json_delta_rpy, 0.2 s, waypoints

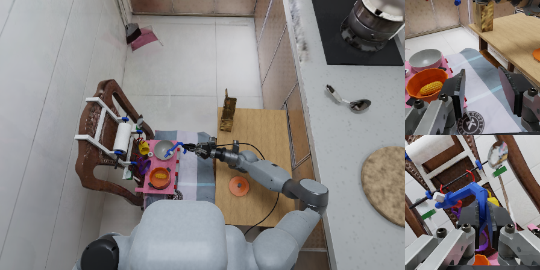R 458 66 320, 14 99 9, 85 -8 -52, 12. L 186 121 280, 88 -36 -32, -38 -93 0, 35. Camera 28 -34 1420, 41 2 -91, 5 -100 1

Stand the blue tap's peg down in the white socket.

{"right": {"position": {"x": 7.6, "y": 13.8, "z": -10.1}, "rotation": {"roll": -4.5, "pitch": -8.4, "yaw": -0.3}, "grip": 0.00}, "left": {"position": {"x": -4.9, "y": -0.6, "z": -0.7}, "rotation": {"roll": 0.4, "pitch": 1.1, "yaw": 0.1}, "grip": 0.34}}
